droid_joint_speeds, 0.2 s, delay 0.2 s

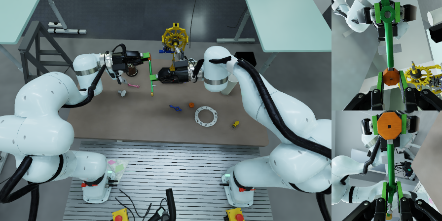R joints 11 -11 22 -129 100 117 -46, 375 92 336, -8 98 -16, 36 -12 -92, 20. L joints -4 -11 0 -136 -100 90 -121, 472 122 370, 6 -99 15, 37 -12 -92, 32. Camera -143 27 1050, 44 0 -90, 3 -100 1

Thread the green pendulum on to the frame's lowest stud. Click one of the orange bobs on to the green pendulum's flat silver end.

[0.01, 0.00, 0.00, 0.00, 0.00, 0.00, 0.00, 1.00, -0.01, -0.07, 0.00, -0.10, -0.01, 0.01, 0.03, 1.00]
